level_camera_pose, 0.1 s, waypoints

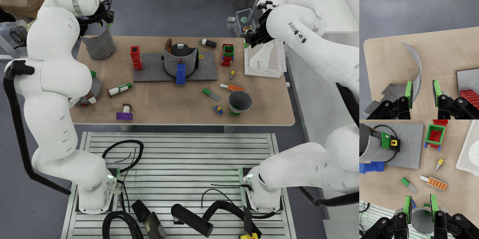R 317 709 692, -29 93 23, 95 24 22, 29. L -367 810 918, 0 96 27, 100 1 -6, 32. Camera 1009, 2 91 43, 100 -2 0
R579677423471593523595524522029 L408703480500596527600501494032

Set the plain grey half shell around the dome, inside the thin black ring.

R579677423471593523594523523028 L407705481500596527600501494032
